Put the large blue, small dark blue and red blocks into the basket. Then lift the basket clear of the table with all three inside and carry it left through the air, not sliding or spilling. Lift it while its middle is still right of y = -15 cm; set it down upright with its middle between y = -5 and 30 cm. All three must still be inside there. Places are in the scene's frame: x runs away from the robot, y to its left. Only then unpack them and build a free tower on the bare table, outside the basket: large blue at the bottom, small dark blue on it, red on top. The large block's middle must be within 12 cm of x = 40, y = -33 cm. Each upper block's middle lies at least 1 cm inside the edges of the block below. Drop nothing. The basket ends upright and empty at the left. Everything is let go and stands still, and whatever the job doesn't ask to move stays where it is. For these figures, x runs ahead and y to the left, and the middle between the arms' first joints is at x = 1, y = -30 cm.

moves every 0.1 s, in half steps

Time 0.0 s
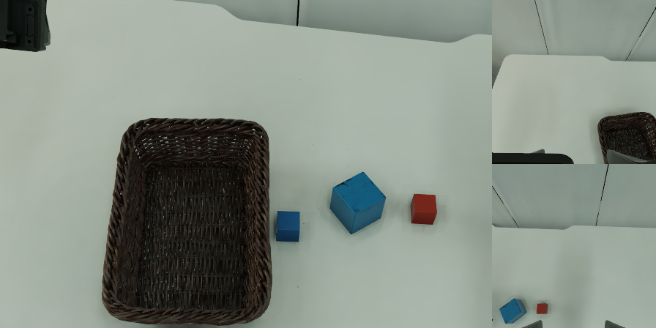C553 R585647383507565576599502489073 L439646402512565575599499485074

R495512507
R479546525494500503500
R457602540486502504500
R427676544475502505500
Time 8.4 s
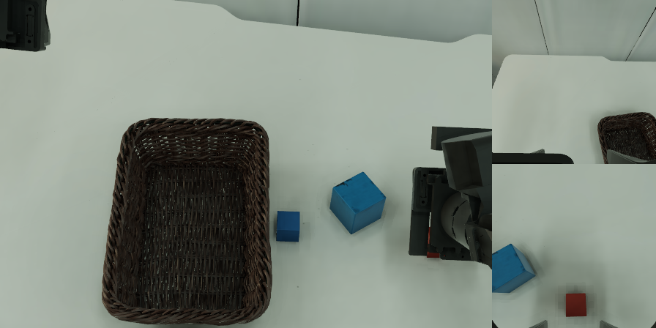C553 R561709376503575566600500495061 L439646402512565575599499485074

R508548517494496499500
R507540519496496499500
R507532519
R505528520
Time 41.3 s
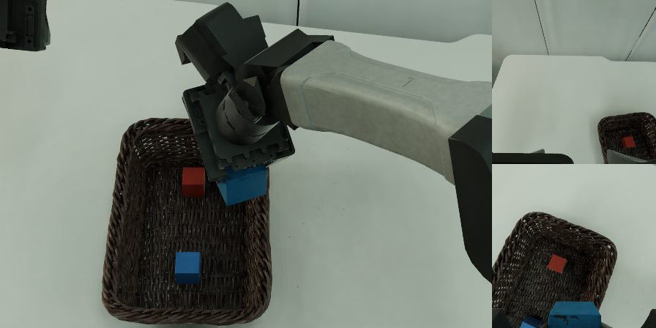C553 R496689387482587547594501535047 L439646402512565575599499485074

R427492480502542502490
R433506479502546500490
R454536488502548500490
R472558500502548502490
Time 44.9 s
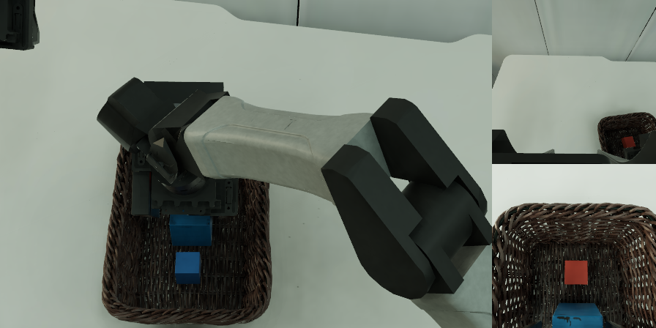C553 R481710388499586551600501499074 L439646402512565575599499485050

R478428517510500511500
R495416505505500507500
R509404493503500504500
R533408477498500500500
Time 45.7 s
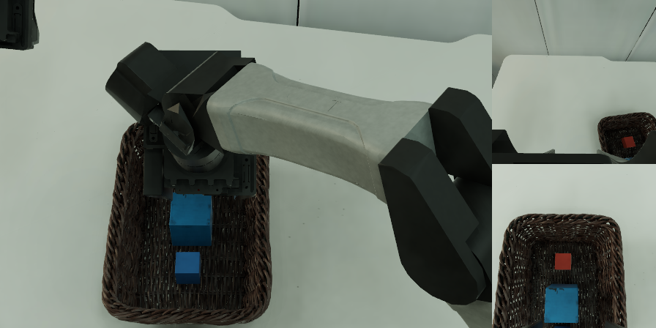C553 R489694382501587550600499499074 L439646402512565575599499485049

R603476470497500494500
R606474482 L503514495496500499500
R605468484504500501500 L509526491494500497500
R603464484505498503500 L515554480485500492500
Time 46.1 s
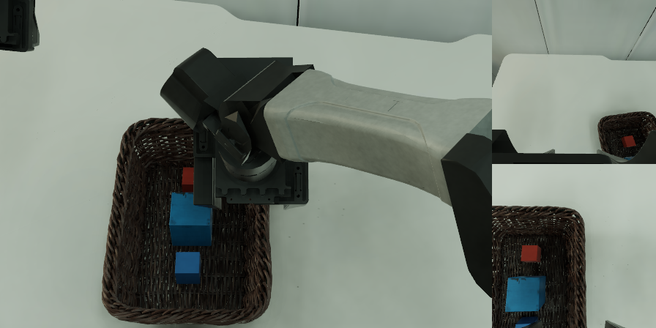C553 R504692379504586550600497498074 L439648401512566574599499485049

R602466480505496503500 L523576473478498487500
R602470480505496503500 L532584467473500481500
R602476478505494503500 L538582467473500477500
R602478476503494504500 L540584468470500476500
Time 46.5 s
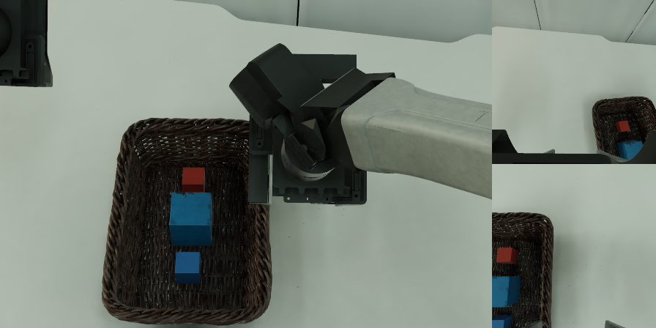C553 R518688377502584554600499497074 L441659396515574566599490488049

R600480476502492502500 L540588466468500476500
R597480475502492502500 L542592466467500476500
R595484473502490502500 L542592464464500475500
R597486473502490502500 L542590466464500475500
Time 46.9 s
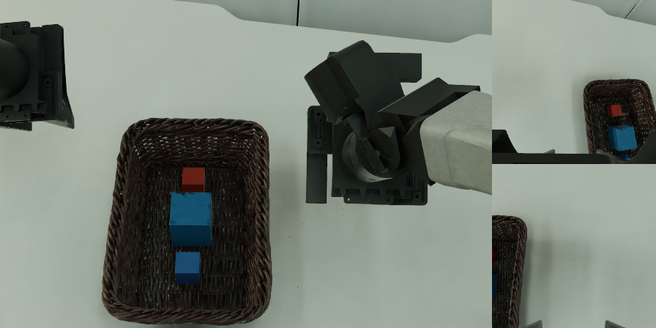C553 R533685376501582557600500498074 L446673392523581553597479491049

R595488471500490500500 L542590468466500474500
R565494475500490500500 L533560475475500481500
R557496474498490500500 L529556478478500485500
R555500472498490500500 L530552484482500484500
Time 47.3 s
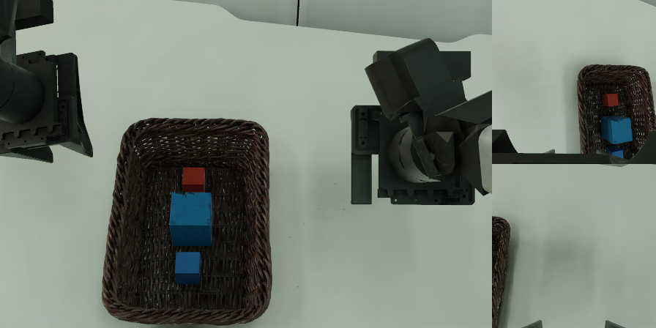C553 R544683374501582558600500499074 L449683389530585544595470494049

R561500472498492500500 L530560482478500487500
R543500476498492500500 L523546479480500489500
R535502477498492502500 L522536483487500492500
R533506475498492502500 L521532489491500493500
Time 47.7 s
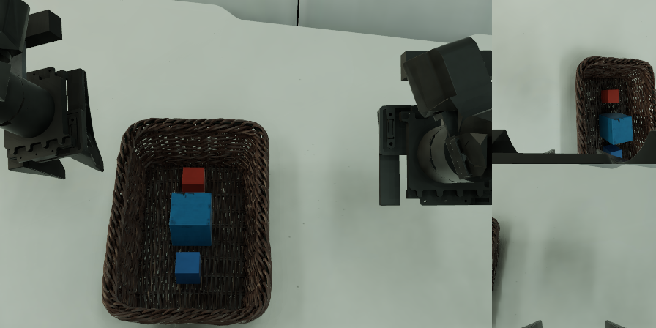C553 R550682373501582558600499500074 L452688388533586539594466496049

R537506475498494502500 L520536487489500493500
R531504478498494502500 L518536483487500494500
R527502478498494502500 L518532483489500495500
R525504476498494502500 L516530488491500495500
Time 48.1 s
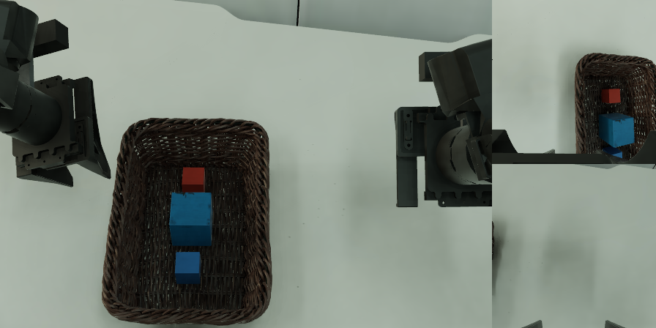C553 R554681373500581558600499501074 L453692388534586538593464497049

R525506476 L516530486491500495500
R527508474 L514530486489500495500
R521508477 L514524484489500495500
R515510478 L512518486492500497500
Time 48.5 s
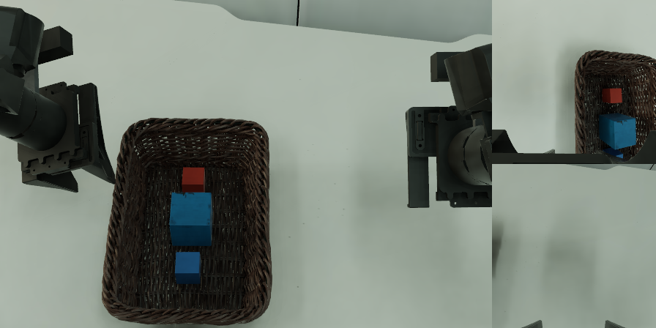C553 R557680372500581559600499502074 L454694388535587536593463498049

R511510478 L511514488494500497500
R511510478 L509514489494502497500
R511510478 L509514489494502497500
R511510478 L508514487494502497500
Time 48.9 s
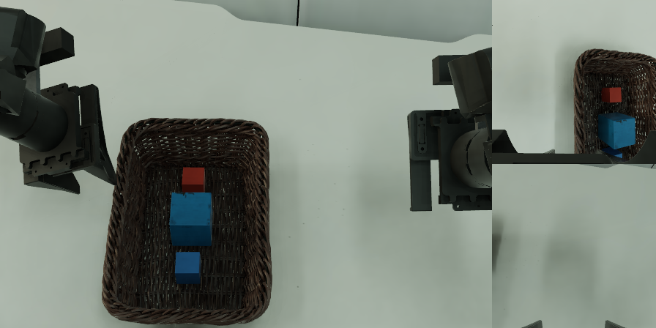C553 R557681371499581558600499502074 L455695387536587535593463498049

R506506483 L507512489
R503504490 L505506493
R501502494
R501502496
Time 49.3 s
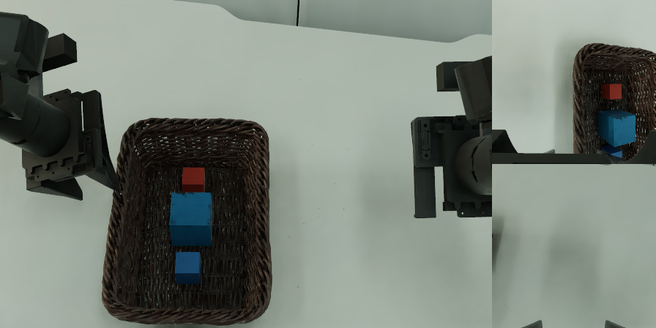C553 R558681370498582558600500503074 L455696386537587533592462498049

hold
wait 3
L505510495
L509520489
L518542483
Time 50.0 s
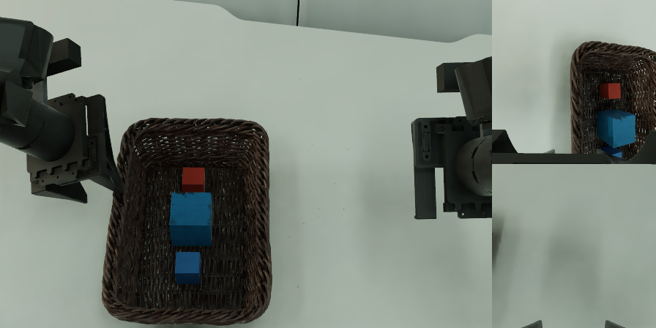C553 R558682370498582557600500503074 L457698386538586534592461497049

L522554487
L516546488496496503500
L509542493497494505500
L504534501499492504500
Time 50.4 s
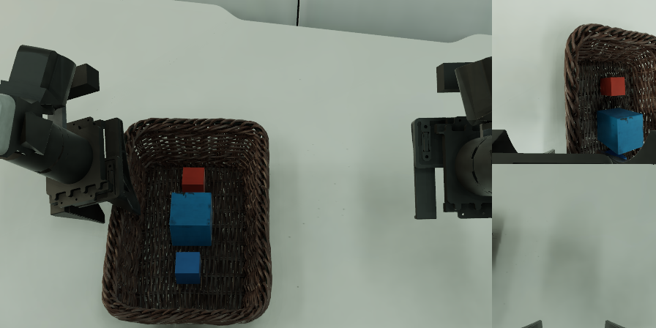C553 R558682370498582557600500503074 L461706384539586533591460497049

L505534503499494506500
L500526500499494506500
L498520502501496506500
L497518505501496504500
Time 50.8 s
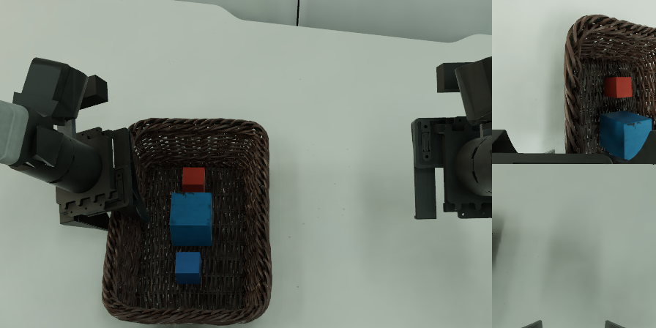C553 R558682370498582557600500503074 L463710384539586533592460498049

L497516505501496504500
L497512506499496504500
L499508510501496506500
L500504518503498506500
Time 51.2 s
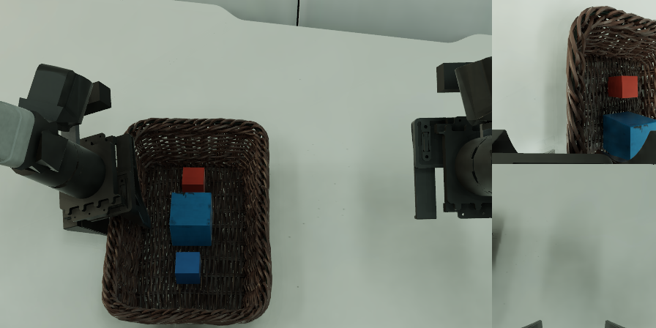C553 R558682370498582557600500503074 L464712383538587531592460499049

L502500526505498503500
L500496526505496503500
L500490530506496503500
L500486530508498503500
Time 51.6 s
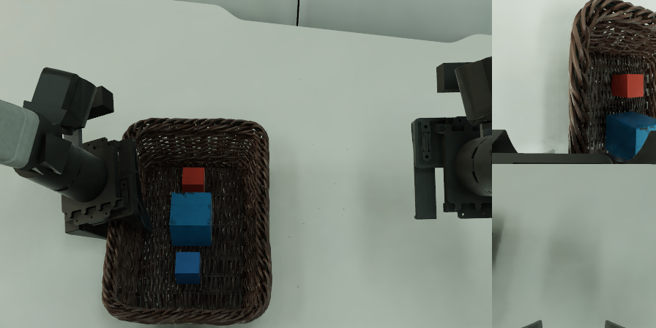C553 R558682370498582557600500503074 L464714383537588530592461500049

L500486530508498503500
L500488528508498503500
L500488528508498503500
L499490522506498503500
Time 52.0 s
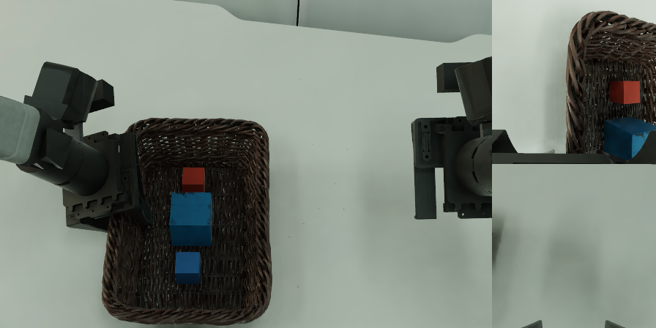C553 R558682370498582557600500503074 L464713385537587532592461499049

L498494512
L499498506
hold
hold
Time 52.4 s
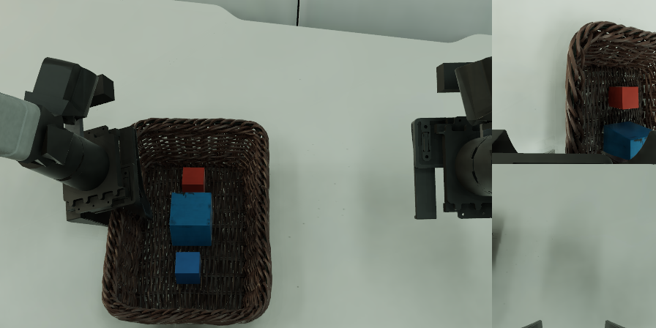C553 R558682370498582557600500503074 L464712387536587534593462499049

hold
hold
hold
L500500498500500500460
L500500498500500498460
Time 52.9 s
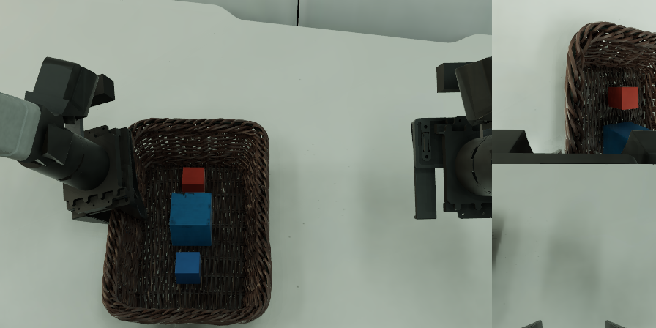C553 R558682370498582557600500503074 L464712387536587534593462499024

L500500498500500500466
L500500498500500498487
L502500498500500498488
L502500498500500498488
L502500498500500498488
L506476515508500497490
L511454533515500494490
L513426539519500493490
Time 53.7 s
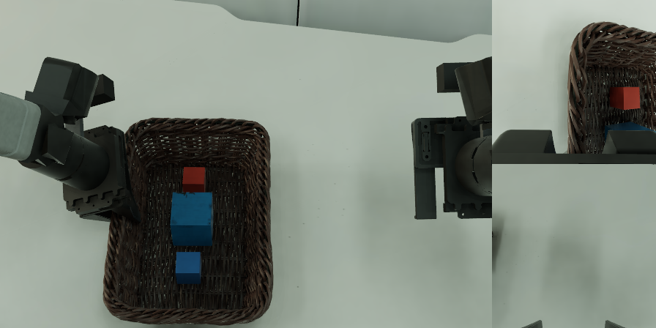C553 R558682370498582557600500503074 L463712387535587534593463499012

L516400546523500491490
L506384548523498491490
L496382545517494492490
L466410533507490495490
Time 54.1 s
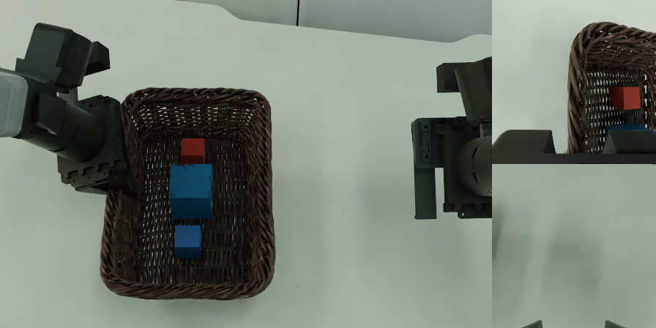C553 R558682370498582557600500503074 L463700390535586537593463500012

L440436530502486498490
L423458529500492498490
L423466527499500496490
L426470534505508493490
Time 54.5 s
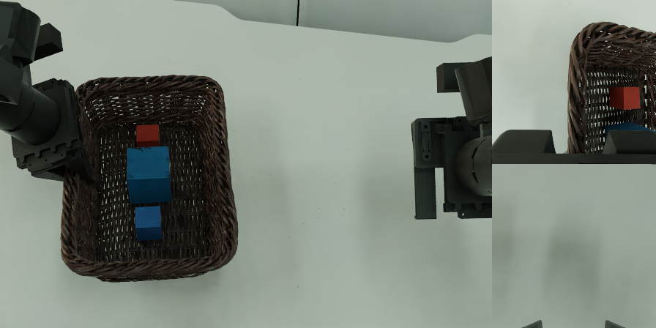C553 R558682370498582557600500503074 L449696392529589534594466509012

L428478536507514491490
L430484532507518493490
L431486529507520493490
L431484526509522493490
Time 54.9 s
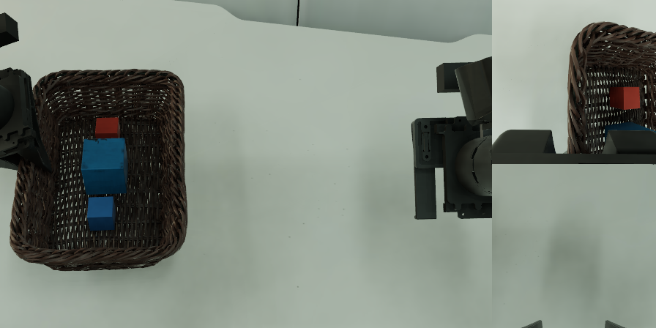C553 R558682370498582557600500503074 L435697395530590532594466507012

L428482522511524492490
L431492515509530493490
L439506514509538491490
L464532519511536492490
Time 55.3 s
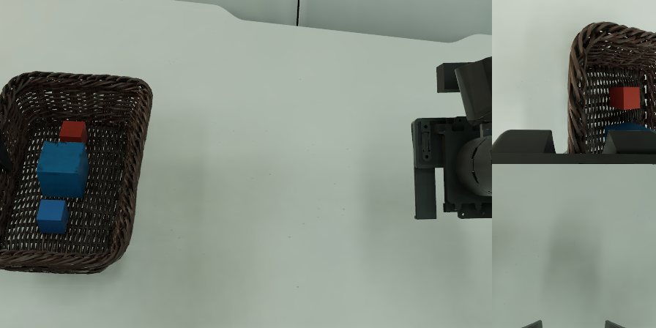C553 R558682370498582557600500503074 L423699396535590527594465497012

L485546520511532492490
L500536516511522492490
L505532509507514491490
L507528507507506491490
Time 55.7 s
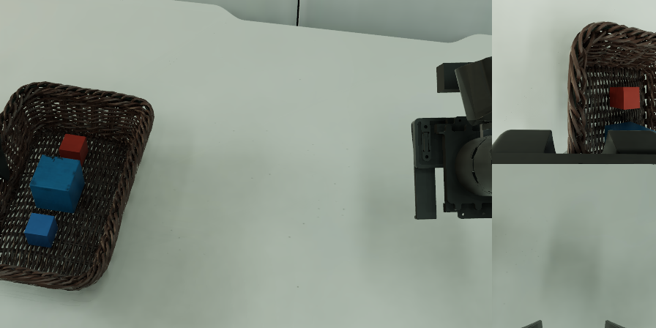C553 R558682370498582557600500503074 L421706400537589528593466484012

L508532499503504490490
L511526488499502490490
L510522486499500490490
L509518491499500490490
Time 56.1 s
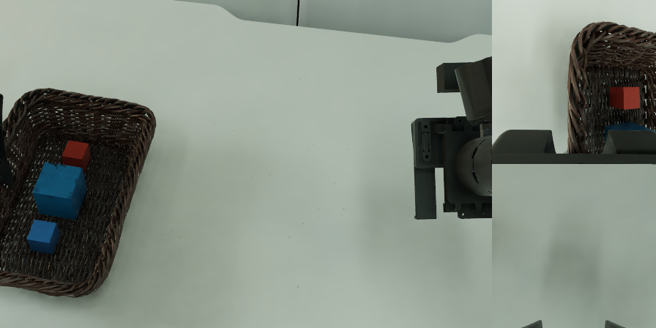C553 R558682370498582557600500503074 L421710400537588528593466484012

L509516491499500490490
L509512495499500490490
L508510501499500490490
L507510505499500492490
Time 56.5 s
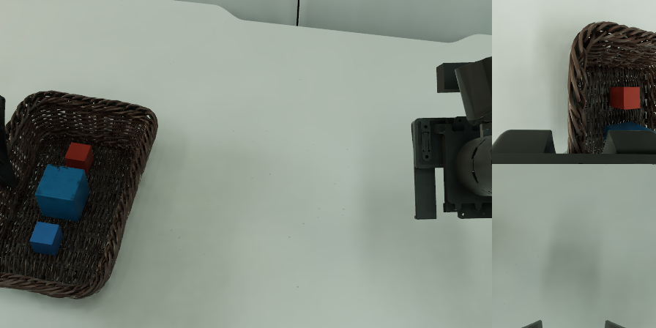C553 R558682370498582557600500503074 L422712400539588527592464483012

L504508512499500494490
L500502512
L497502510
L497502506
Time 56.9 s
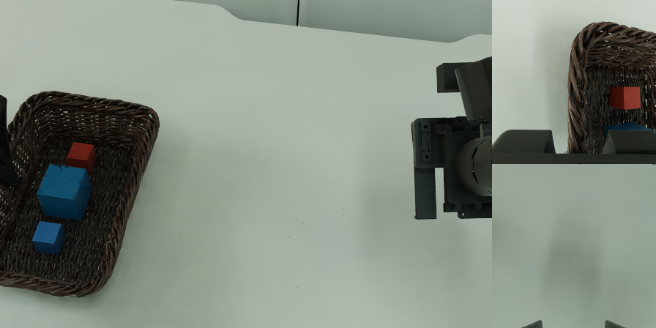C553 R558682370498582557600500503074 L422712400541587527591463483012

L497502506
L497502506
L495502507
L497502505
hold
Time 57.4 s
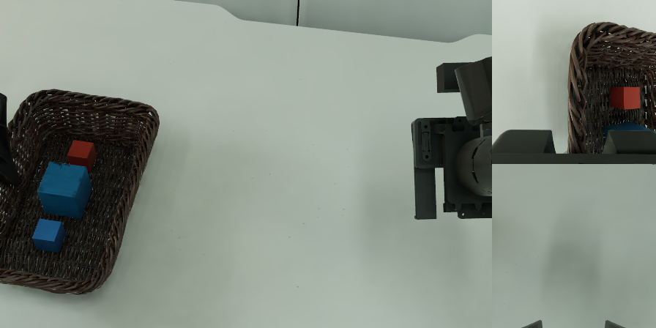C553 R558682370498582557600500503074 L422712401541587527591463483012

hold
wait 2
L500502498500500498538
L500502498500500498538
L495492509504498501532
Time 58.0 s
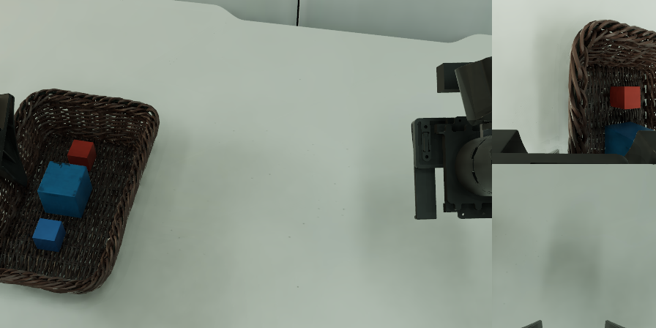C553 R558682370498582557600500503074 L422713401542587527591461484046

L489478520508498503510
L479454527511498505500
L470434530513498504500
L470416518511500505500
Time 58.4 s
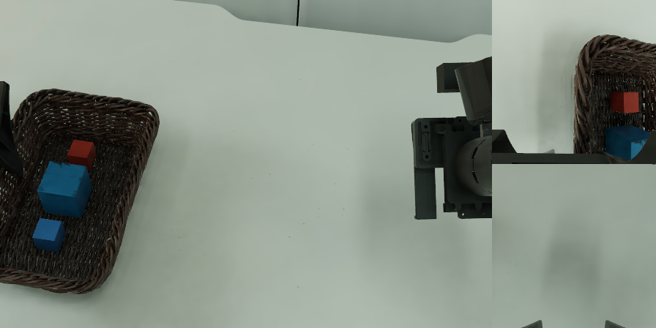C553 R558682370498582557600500503074 L420709404541587528591461485050

L473404508511502505500
L483398496514504512500
L493400491517506518500
L519426477513506522500
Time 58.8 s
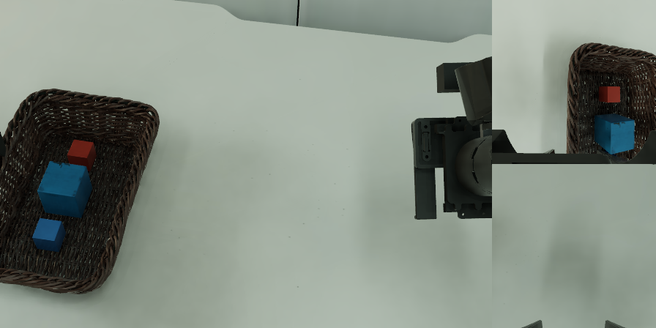C553 R558682370498582557600500503074 L418696402539587530592464484050

L536452469508506527500
L561482461506504531500
L572504462505498534500
L564516467505492534500
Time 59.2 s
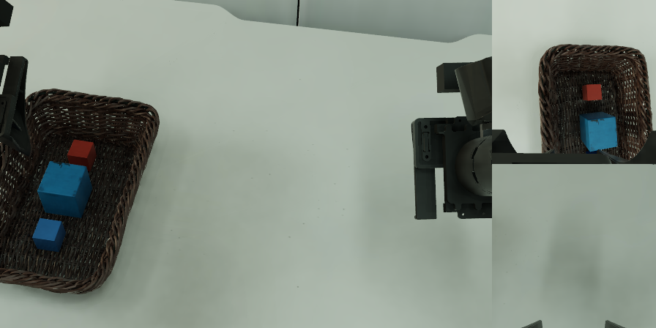C553 R558682370498582557600500503074 L428694400530589534595478476050

L549518471506486531500
L533518473506484529500
L513508478503486522500
L508504483504488518500
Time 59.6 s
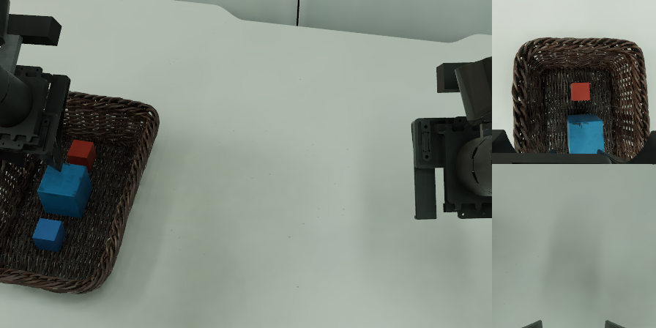C553 R558682370498582557600500503074 L436697398518591536597489479050

L506504487506490515500
L514504484506492515500
L514502482506494513500
L510500485506494511500
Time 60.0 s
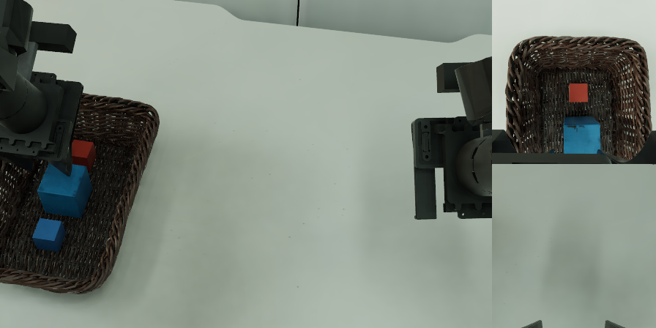C553 R558682370498582557600500503074 L438699397514592538598493480050

L508500487508494511500
L510500486508494511500
L510500485505494509500
L504496487505496507500
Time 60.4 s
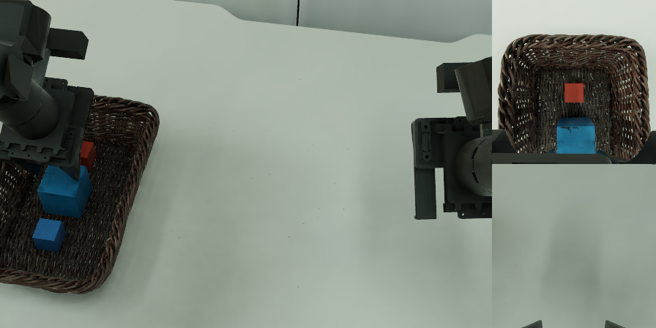C553 R558682370498582557600500503074 L440701397511591539598496481050

L499492490505496507500
L496492488505496505500
L498492488505498505500
L498492488505498505500
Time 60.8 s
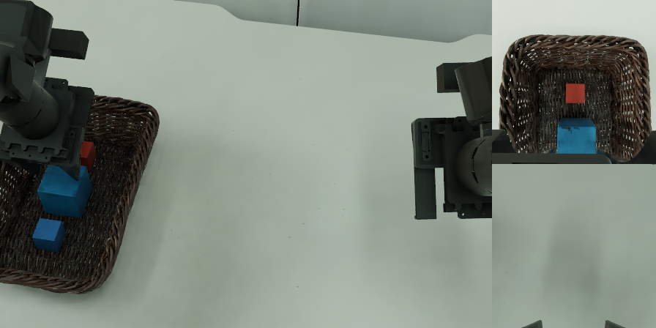C553 R558682370498582557600500503074 L440701396509591540598498482050

L500492488505498503500
L499492492
L499496494
hold
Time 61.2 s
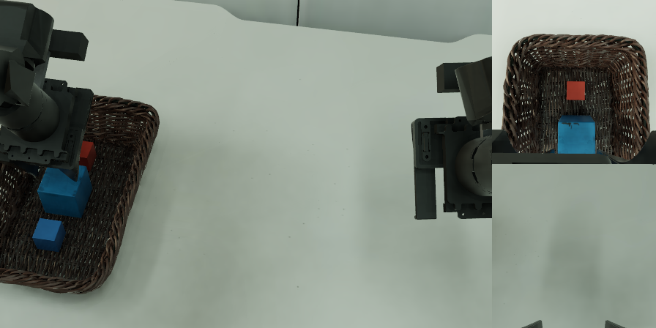C553 R558682370498582557600500503074 L440699395508591541598499483050

hold
hold
hold
hold
L500516498500500500524
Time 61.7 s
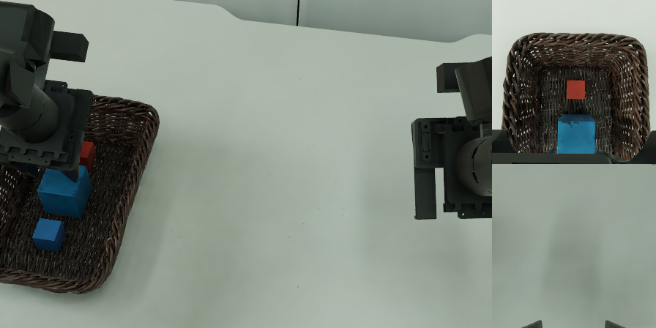C553 R558682370498582557600500503074 L440700395508590542599499483056

L501532494500500500524
L501546492498500500511
L499550490
L499550492492498501500
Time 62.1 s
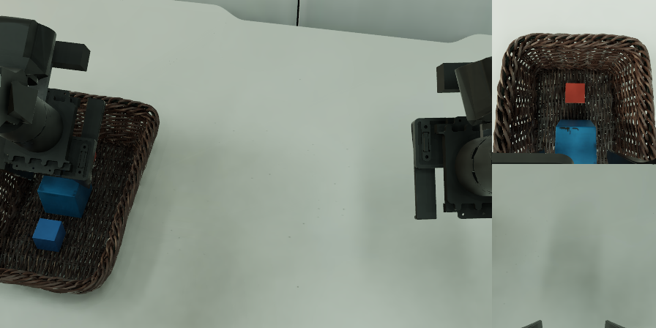C553 R558682370498582557600500503074 L441704396508589545599499483074

L499550490490500501500
L499544492490500501500
L499536492492500501500
L500528498492500503500
